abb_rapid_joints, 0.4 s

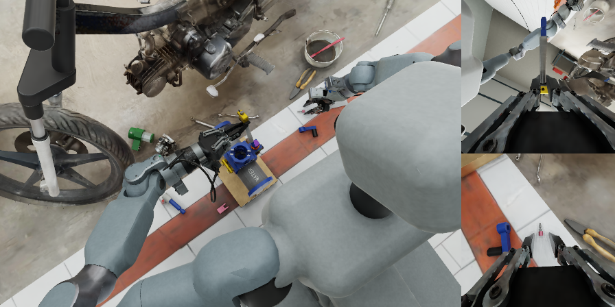R joints -32 32 -57 71 36 1 -22, 338 -300 20, 22 43 -88, 87 -49 -2, 32. L joints 15 -17 59 -109 98 10 -52, 293 36 468, 0 -100 0, 87 0 -50, 11. Camera 48 229 1376, 21 -13 -97, -53 -84 0
T_ROB_R: MoveAbsJ [-32.4,31.9,-57.0,70.5,36.3,0.9,-21.6], vmax, fine, tool0;
T_ROB_R: g_MoveTo 31.7;
T_ROB_L: MoveAbsJ [15.5,-17.0,58.5,-108.8,98.1,9.8,-52.1], vmax, fine, tool0;
T_ROB_L: g_MoveTo 11.5;

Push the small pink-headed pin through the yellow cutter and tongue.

T_ROB_R: MoveAbsJ [-32.5,33.0,-57.2,68.9,36.2,1.4,-22.2], vmax, fine, tool0;
T_ROB_R: g_MoveTo 0.0;
T_ROB_L: g_MoveTo 0.0;
